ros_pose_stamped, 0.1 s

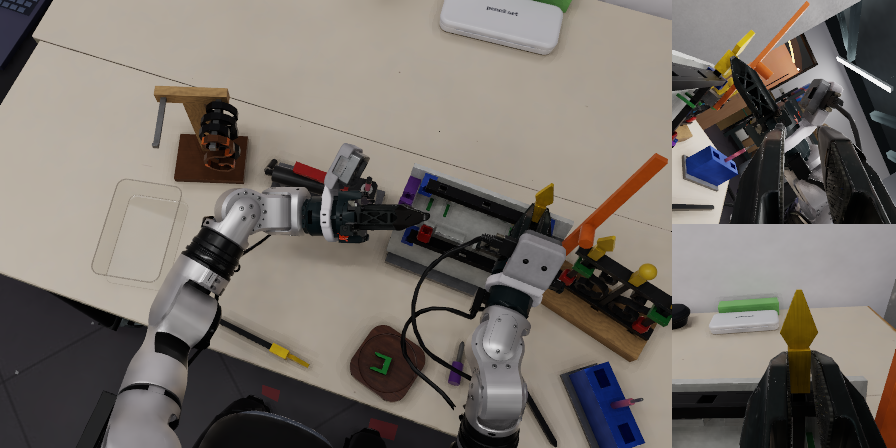R 419 -172 214, 100 -7 -4, -7 -100 0, 13. L 362 -36 232, 20 -94 27, -47 16 87, 19. Camera 75 -34 922, 34 12 -93, 32 -95 0
right_pose: {position: {x: 0.4195, y: -0.1719, z: 0.2140}, orientation: {x: 0.719, y: -0.026, z: 0.694, w: 0.022}}
right_gripper: {position: 0.0128}
left_pose: {position: {x: 0.3622, y: -0.0362, z: 0.2319}, orientation: {x: 0.598, y: -0.069, z: 0.253, w: 0.757}}
left_gripper: {position: 0.0191}

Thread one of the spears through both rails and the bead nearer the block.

right_pose: {position: {x: 0.4186, y: -0.1696, z: 0.2072}, orientation: {x: 0.725, y: -0.020, z: 0.687, w: 0.026}}
right_gripper: {position: 0.0000}
left_pose: {position: {x: 0.3622, y: -0.0362, z: 0.2317}, orientation: {x: 0.599, y: -0.069, z: 0.254, w: 0.756}}
left_gripper: {position: 0.0192}
